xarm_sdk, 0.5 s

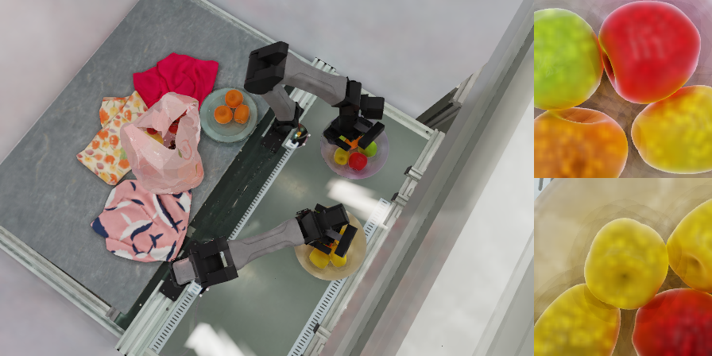R 285 62 50, 39 16 -91, 12 -99 -13, 73. L 184 367 51, 32 -13 -94, -22 -97 6, 74. Camera 170 -58 1053, -10 16 -98, 84 55 0
right.set_servo_cartesian([285.0, 61.8, 50.1, -172.0, -23.8, 3.4])
right.set_gripper_position(843)
left.set_servo_cartesian([184.0, 367.3, 51.4, 176.3, -20.0, -11.3])
left.set_gripper_position(850)

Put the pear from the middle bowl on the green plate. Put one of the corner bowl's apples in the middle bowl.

right.set_servo_cartesian([285.0, 62.0, 50.3, -172.0, -23.8, 3.4])
right.set_gripper_position(765)
left.set_servo_cartesian([187.4, 368.5, 51.1, 177.4, -21.5, -11.2])
left.set_gripper_position(772)
